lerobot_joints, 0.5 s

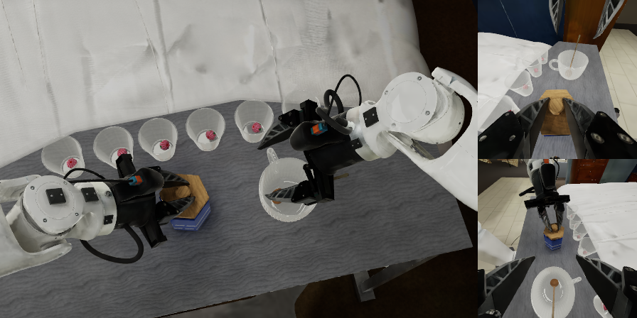R joints 37 -4 -46 -116 52 13 58, 326 -172 162, 6 74 -67, 100 -8 0, 80. L joints 148 53 -125 -124 -91 -2 -3, 339 -32 102, 15 -73 -67, -98 -21 0, 24. Camera 73 -65 981, 33 -7 -94, -21 -98 0
{"right_j1.pos": 36.7, "right_j2.pos": -3.9, "right_j3.pos": -45.6, "right_j4.pos": -115.9, "right_j5.pos": 51.6, "right_j6.pos": 13.4, "right_j7.pos": 57.9, "right_grip.pos": 99, "left_j1.pos": 148.0, "left_j2.pos": 52.9, "left_j3.pos": -124.5, "left_j4.pos": -123.5, "left_j5.pos": -91.2, "left_j6.pos": -1.7, "left_j7.pos": -3.3, "left_grip.pos": 29}

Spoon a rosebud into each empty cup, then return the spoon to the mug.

{"right_j1.pos": 36.7, "right_j2.pos": -3.9, "right_j3.pos": -45.6, "right_j4.pos": -115.9, "right_j5.pos": 51.6, "right_j6.pos": 13.4, "right_j7.pos": 57.9, "right_grip.pos": 100, "left_j1.pos": 149.6, "left_j2.pos": 54.8, "left_j3.pos": -124.1, "left_j4.pos": -122.5, "left_j5.pos": -91.3, "left_j6.pos": -1.2, "left_j7.pos": -2.0, "left_grip.pos": 0}
